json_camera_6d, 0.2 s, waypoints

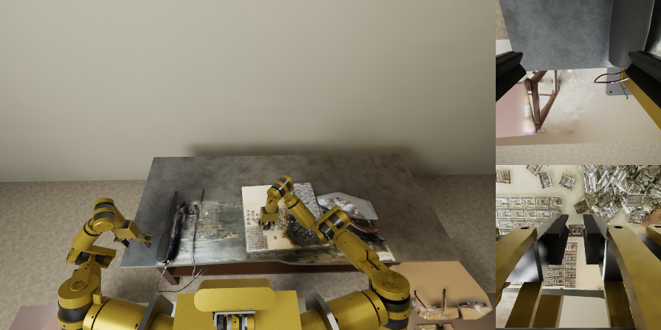R 98 332 1271, -2 56 82, 99 -8 8, 15. L -522 389 1146, -1 65 76, 100 1 0, 91. Camera 1255, 1 -65 -76
{"right": {"position": [0.098, 0.332, 1.271], "rotation": [-0.108, -0.822, 0.560, 0.994, -0.078, 0.078], "gripper": 0.015}, "left": {"position": [-0.522, 0.389, 1.146], "rotation": [0.010, -0.757, 0.653, 1.000, 0.012, -0.002], "gripper": 0.091}}

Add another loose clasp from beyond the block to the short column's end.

{"right": {"position": [0.095, 0.347, 1.276], "rotation": [-0.081, -0.813, 0.577, 0.997, -0.060, 0.055], "gripper": 0.000}, "left": {"position": [-0.522, 0.389, 1.146], "rotation": [0.010, -0.757, 0.653, 1.000, 0.011, -0.002], "gripper": 0.091}}
